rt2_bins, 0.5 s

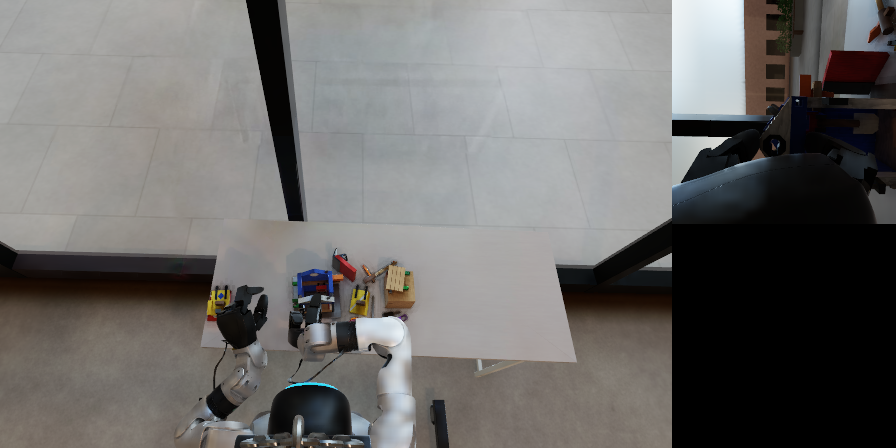R 306 2 151, 99 -17 -1, -2 -2 -100, 40, tips -21 62 130, -23 109 125, -51 43 53. L 304 127 218, 85 -44 -30, 47 34 82, 16, tips 19 70 124, 14 87 122, 47 33 51. Camera 31 -30 1110, 45 -1 -89, 0 -100 2

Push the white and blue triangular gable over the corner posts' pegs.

0 129 129 130 128 128 128 255 128 128 128 128 128 128 128 128 128 128 128 128 128 128 128 200 128 128 128 128 128 128 128 128 128
